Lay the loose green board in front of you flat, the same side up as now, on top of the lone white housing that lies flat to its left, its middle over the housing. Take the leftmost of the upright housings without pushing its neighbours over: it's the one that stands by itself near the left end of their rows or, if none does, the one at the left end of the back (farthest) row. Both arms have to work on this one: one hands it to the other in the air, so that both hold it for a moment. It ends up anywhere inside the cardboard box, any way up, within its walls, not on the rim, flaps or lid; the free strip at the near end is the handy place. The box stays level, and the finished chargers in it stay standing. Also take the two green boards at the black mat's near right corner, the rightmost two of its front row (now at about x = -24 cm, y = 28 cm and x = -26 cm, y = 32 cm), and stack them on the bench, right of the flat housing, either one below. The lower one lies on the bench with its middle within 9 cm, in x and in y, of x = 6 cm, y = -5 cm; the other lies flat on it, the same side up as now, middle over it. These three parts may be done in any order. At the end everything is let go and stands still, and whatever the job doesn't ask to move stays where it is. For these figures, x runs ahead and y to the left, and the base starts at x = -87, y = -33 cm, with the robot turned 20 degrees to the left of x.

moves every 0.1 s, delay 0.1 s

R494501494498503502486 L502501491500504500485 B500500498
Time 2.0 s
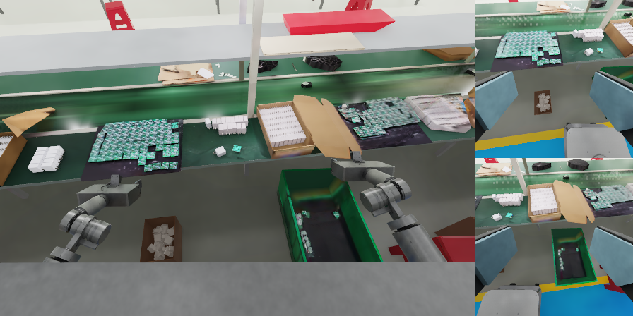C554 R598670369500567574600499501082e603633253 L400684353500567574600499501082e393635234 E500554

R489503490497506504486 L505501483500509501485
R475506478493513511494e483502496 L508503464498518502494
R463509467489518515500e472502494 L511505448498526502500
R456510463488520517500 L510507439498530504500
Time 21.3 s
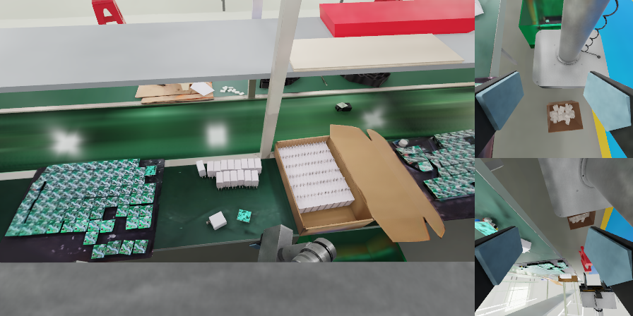C554 R511691290452587512475499403069e571630223 L418693263562579501501501400069e332590246 E500554

B519501500
B519501501
B518501501
B518501501
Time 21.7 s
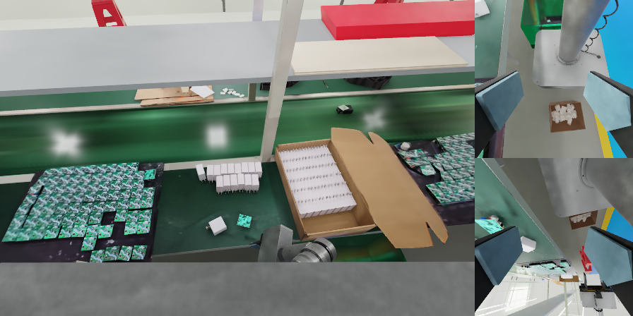C554 R511691290452587512475499403069e571630223 L418693263562579501501501400069e332590246 E500554

B518501501
B519501500
B519501500
B519501501
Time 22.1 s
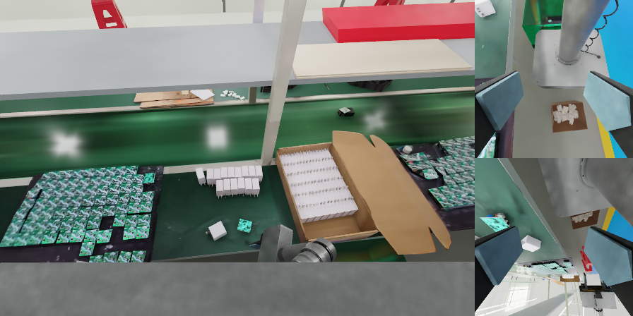C554 R511691290452587512475499403069e571630223 L418693263562579501501501400069e332590246 E500554

B519501501
B519502501
B519502501
B519502501
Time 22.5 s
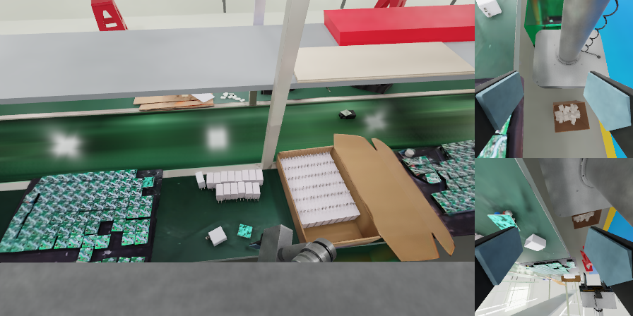C554 R511691290452587512475499403069e571630223 L418693263562579501501501400069e332590246 E500554

B519501500
B519501500
B519501501
B519501501
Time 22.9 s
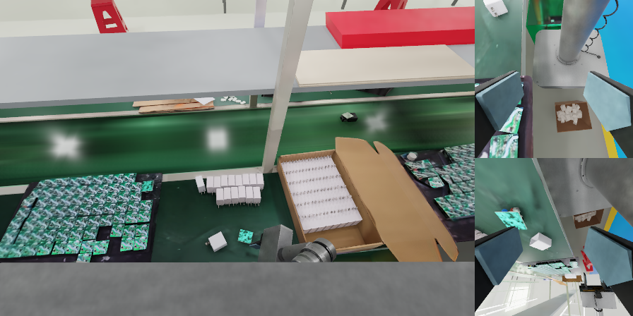C554 R511691290452587512475499403069e571630223 L418693263562579501501501400069e332590246 E500554

B519501501
B519501501
B519501500
B518501500
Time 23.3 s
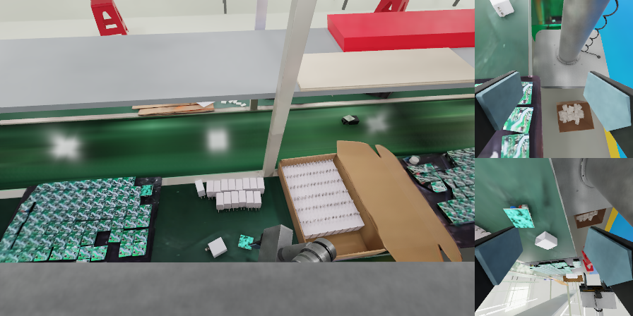C554 R511691290452587512475499403069e571630223 L418693263562579501501501400069e332590246 E500554

B518501501
B518501501
B519501501
B519501501
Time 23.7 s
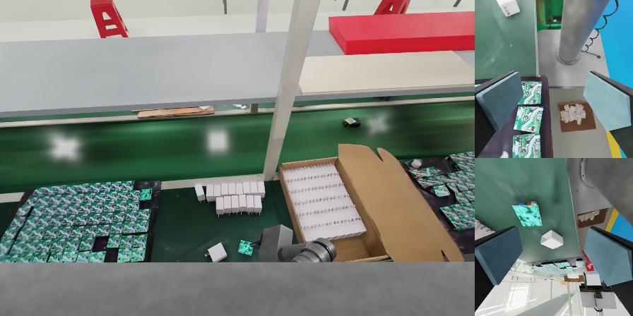C554 R511691290452587512475499403069e571630223 L418693263562579501501501400069e332590246 E500554

B519501501
B519501500
B519501500
B519501501
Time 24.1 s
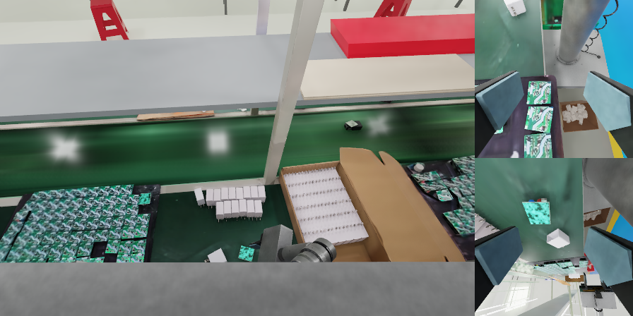C554 R511691290452587512475499403069e571630223 L418693263562579501501501400069e332590246 E500554

B519502501
B514501500
B509501500
hold
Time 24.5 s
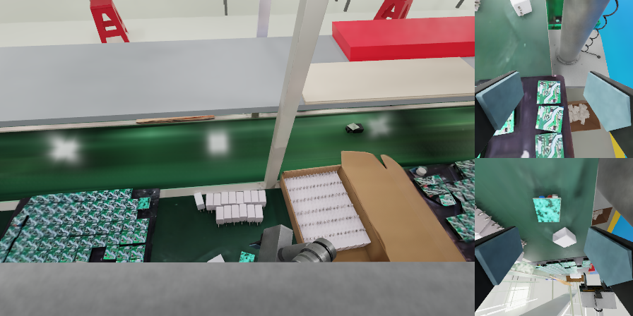C554 R511691290452587512475499403069e571630223 L418693263562579501501501400069e332590245 E500554

hold
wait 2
R497510502 L501510502
R494521505500499501500 L502519504
R493533506e515507520 L503528505500499501500
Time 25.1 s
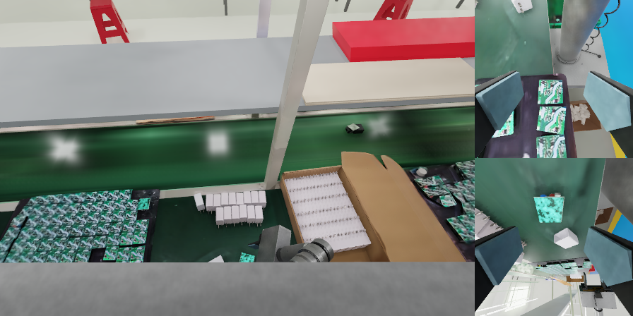C554 R509696291451586512475499403069e572631226 L418697263561579501500501400069e334594246 E500554

R493543507500498499500e516507525 L503536504
R497534503 L503529502
R501521501 L502518502
R500509501500500500463e508502507 L501508501500500499460
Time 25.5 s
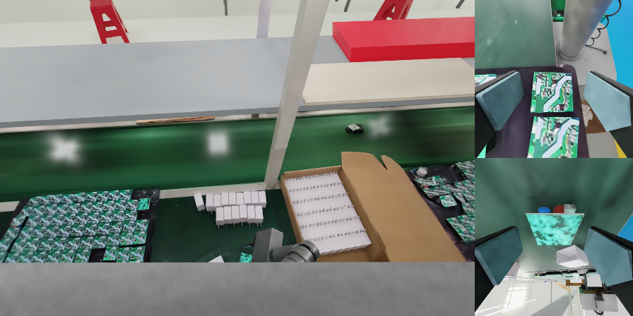C554 R507709293451586511477499403069e576632232 L419709264561579501501500400069e338601246 E500554

R500502500500500500463e508502504 L500502501500500500460
R501501500500500500478 L500501500500500500475
R501501500500500500492 L500500499500500500491
R500501500500500500492 L500500500500500500491
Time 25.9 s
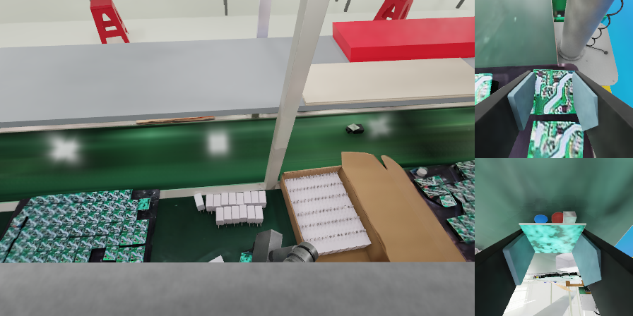C554 R507710293451586511477499403040e577633233 L419709264561579501501500400038e339602246 E500554

R500501500500500500492 L500501500500500500491
hold
hold
hold
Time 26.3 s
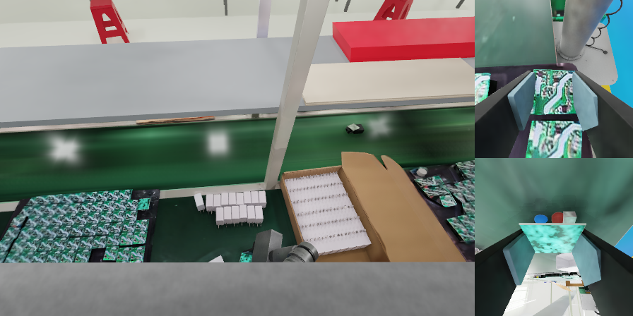C554 R507710293451586511477499403040e577633233 L419709264561579501501500400038e338601245 E500554

hold
R500492500 L500491500
R500484500 L500483500
R495473499500498500490 L506469502
R491464498500497500490e510502509 L513456504
R475475496501491501490e506501523 L528465508e504509479
